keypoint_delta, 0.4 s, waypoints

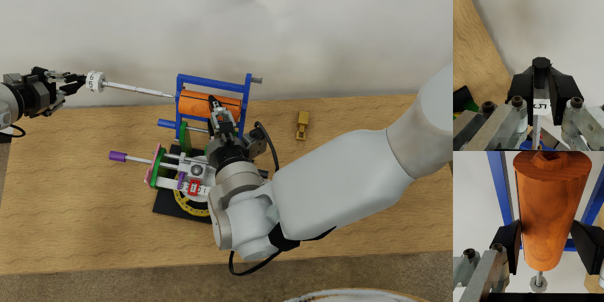R -30 760 433, -25 35 90, -8 92 -38, 48. L -302 766 504, 41 63 66, 13 -76 64, 16. Camera 1214, 0 91 41, 100 0 0

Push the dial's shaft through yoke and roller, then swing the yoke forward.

R500501502496542483503459517 L500499501498512489502488509
